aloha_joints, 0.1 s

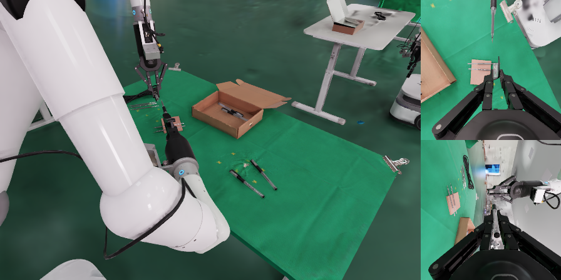R joints 31 -55 -31 41 -18 -83 -147, 300 -46 174, 50 87 0, 0 0 100, 8. L joints -126 67 99 -50 65 86 1, 383 111 162, -18 -30 -94, -88 48 2, 14. Camera -136 -627 663, 58 52 -63, 67 -74 0
[-2.199, 1.176, 1.721, -0.865, 1.134, 1.506, 0.017, 0.14, 0.541, -0.956, -0.548, 0.719, -0.313, -1.455, -2.574, 0.08]

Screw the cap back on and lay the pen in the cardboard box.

[-2.237, 1.197, 1.713, -0.880, 1.123, 1.528, -0.009, 0.00, 0.539, -0.962, -0.552, 0.759, -0.315, -1.410, -2.563, 0.00]
